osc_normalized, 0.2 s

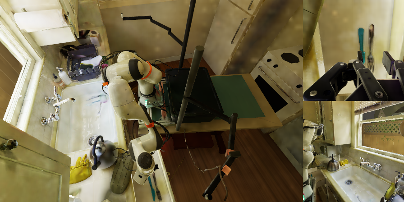R 8 591 253, -2 -3 -100, -98 -19 2, 38. Camera -10 757 1273, -3 -58 -81, -100 4 0

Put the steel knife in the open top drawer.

[0.189, -0.304, 0.029, -0.070, 0.027, 0.004, 0.13]
